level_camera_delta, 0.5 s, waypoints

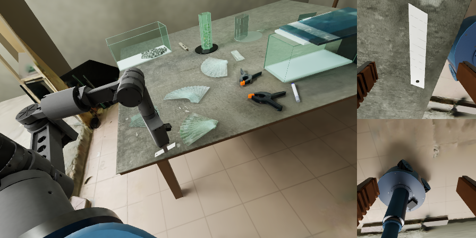R 458 276 -271, 0 100 0, 12 0 -99, 68. L -168 501 412, 0 100 0, 46 0 -89, 67. Base. Head 42 48. Camera 545, -14 68 72, 98 20 0

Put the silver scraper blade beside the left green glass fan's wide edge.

R500500500500500500500 L502516499499500500486 B500500500 E499500
